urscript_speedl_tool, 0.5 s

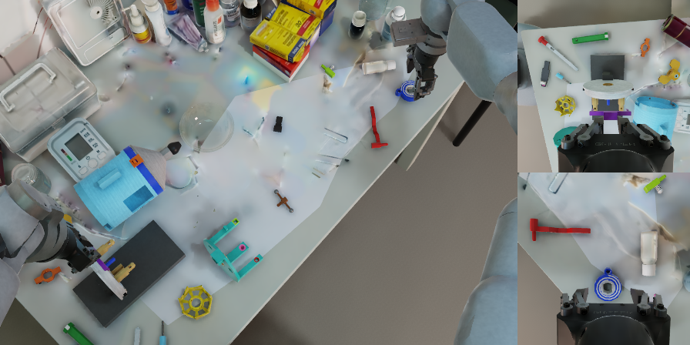R 340 1245 674, 1 100 1, -13 -1 99, 67. L -276 1033 246, 13 98 12, -68 0 73, 22. Camera 1280, 0 94 35, 100 0 0

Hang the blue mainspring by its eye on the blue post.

speedl(in_tool([0.000, -0.001, 0.028, 0.00, 0.00, 0.00]), a=5) # right
rq_move(88) # right
speedl(in_tool([0.000, 0.000, 0.000, 0.00, 0.00, 0.00]), a=5) # left
rq_move(255) # left
